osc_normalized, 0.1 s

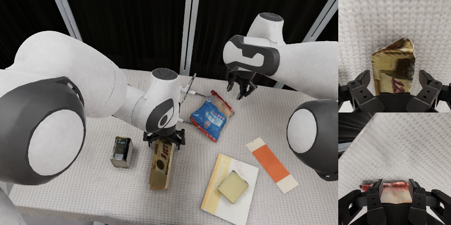R 694 -163 66, -11 9 -99, -72 -69 1, 45. L 437 88 28, -22 -1 -98, 2 -100 0, 85. Camera 85 25 831, 53 7 -85, 13 -99 0

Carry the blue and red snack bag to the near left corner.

[0.000, 0.000, 0.000, 0.000, 0.000, 0.000, -0.06, 0.025, -0.014, 0.074, -0.004, -0.010, -0.025, -0.99]
